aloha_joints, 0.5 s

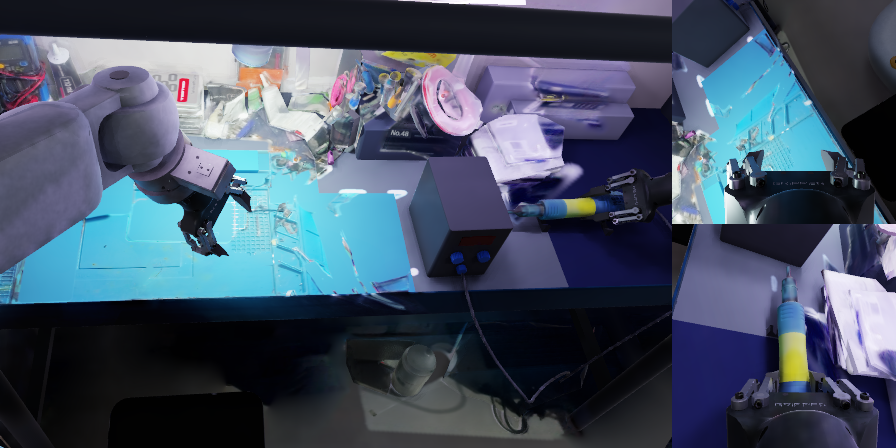R joints 24 41 -106 44 46 37 -42, 624 -441 41, 37 47 -80, 91 1 42, 36. L joints -26 -29 75 -96 -14 0 56, 519 185 129, 18 -40 -90, -81 46 -37, 70. Camera -4 212 864, 58 -19 -80, -12 -98 14
[-0.454, -0.512, 1.309, -1.674, -0.241, -0.002, 0.985, 0.69, 0.414, 0.717, -1.853, 0.771, 0.796, 0.651, -0.731, 0.35]

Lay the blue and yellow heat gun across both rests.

[-0.454, -0.512, 1.309, -1.674, -0.241, -0.002, 0.985, 0.69, 0.375, 0.732, -1.851, 0.741, 0.801, 0.668, -0.712, 0.00]
